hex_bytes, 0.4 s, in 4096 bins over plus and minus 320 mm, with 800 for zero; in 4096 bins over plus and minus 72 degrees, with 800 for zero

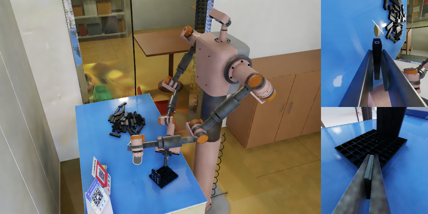R 27 1115 1050, -16 40 -90, -98 0 18, 0. L -131 1044 1114, -9 60 79, 5 -79 61, 9. Camera 1141, 0 56 83, 100 0 0

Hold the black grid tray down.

800800800800800800FFF7D87CD9A087478E657FFF
